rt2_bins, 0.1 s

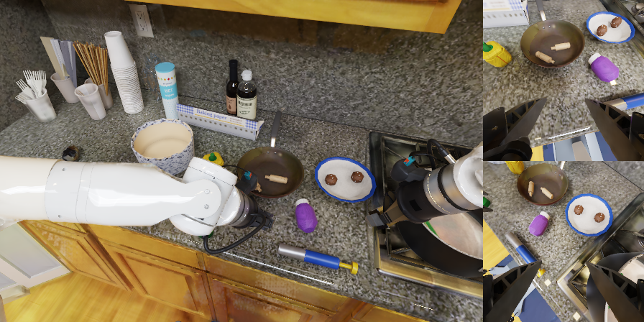R 490 -245 146, 31 26 -92, 64 -77 0, 73. L 460 42 82, 48 -21 -85, -32 -95 5, 67. Camera 87 -15 668, 68 15 -72, 21 -98 0

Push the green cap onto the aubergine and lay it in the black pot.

0 127 140 124 127 131 120 13 125 139 129 132 131 115 35
